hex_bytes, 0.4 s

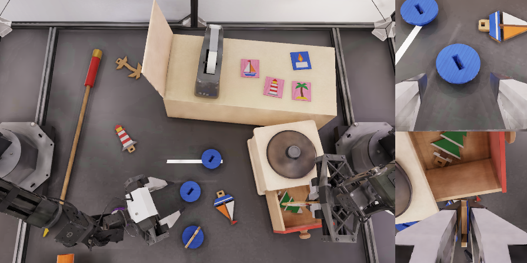R 231 616 44, -15 99 -3, -3 -3 -100, 5. L -46 741 68, 75 55 36, 43 1 -90, 59. Camera 795, 1 95 30, 100 -1 0

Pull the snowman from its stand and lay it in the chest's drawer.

8F97C59BFA237B663BFFF7FC8017FB800800800001
